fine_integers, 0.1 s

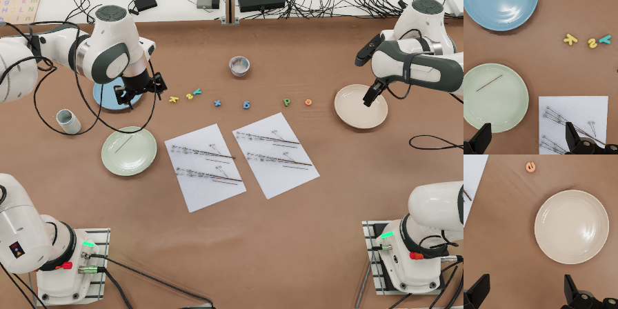R 409 -446 224, 0 0 -100, 70 -71 0, 88. L 411 280 226, 0 0 -100, 34 -94 0, 89. Camera -238 22 1154, 44 -1 -90, -3 -100 -1
40944,-44609,22372,29072,11874,-27,8802,41083,27954,22642,30926,5343,-58,8860

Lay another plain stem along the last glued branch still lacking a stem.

40936,-44631,22379,29073,11873,-31,8828,41354,27748,22454,30994,5342,-59,8844
